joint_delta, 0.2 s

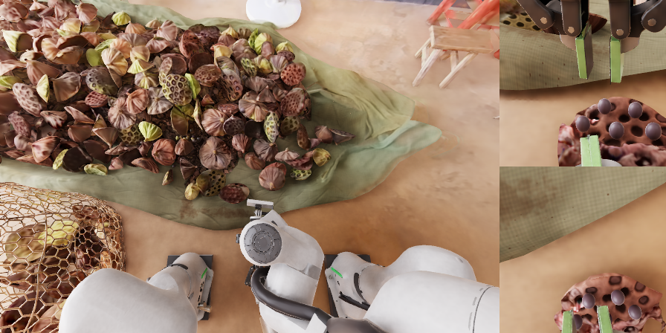R joints 75 -4 -5 -159 5 155 68, 125 53 89, -5 0 -100, -4 -100 0, 20. L joints -23 -76 -121 -149 -33 117 -110, 64 52 48, 88 28 -38, 31 -95 0, 0. Camera 172 76 779, 32 0 -95, 0 -100 0

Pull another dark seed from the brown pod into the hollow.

R504504499494521507479501 L510500488505487510499501
